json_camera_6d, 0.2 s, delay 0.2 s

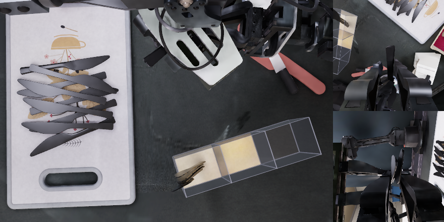R 38 -110 498, -99 -13 -1, -2 8 100, 7. L 2 -79 482, -2 7 100, -62 -78 4, 19. Camera 709, 2 -7 -100
{"right": {"position": [0.038, -0.110, 0.498], "rotation": [0.124, -0.989, 0.085, -0.023, 0.083, 0.996], "gripper": 0.007}, "left": {"position": [0.002, -0.079, 0.482], "rotation": [-0.783, 0.620, -0.055, -0.622, -0.782, 0.045], "gripper": 0.019}}

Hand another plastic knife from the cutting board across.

{"right": {"position": [0.038, -0.110, 0.498], "rotation": [0.125, -0.988, 0.086, -0.024, 0.083, 0.996], "gripper": 0.000}, "left": {"position": [-0.014, -0.075, 0.469], "rotation": [-0.782, 0.620, -0.059, -0.623, -0.782, 0.039], "gripper": 0.018}}
